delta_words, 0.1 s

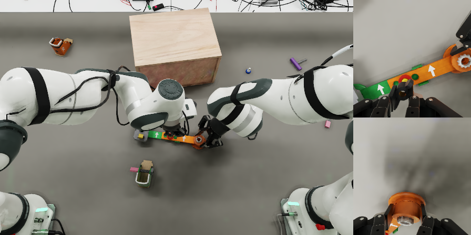R 118 1007 335, -50 85 -20, 36 0 -93, 47. L -8 960 352, -1 100 0, 87 1 -50, 23. Camera 1028, 2 92 40, 100 -2 0

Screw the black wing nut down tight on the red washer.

R right 0 tipaway 0 close 40 L right 1 down 5 away 1 tipaway 0 close 23
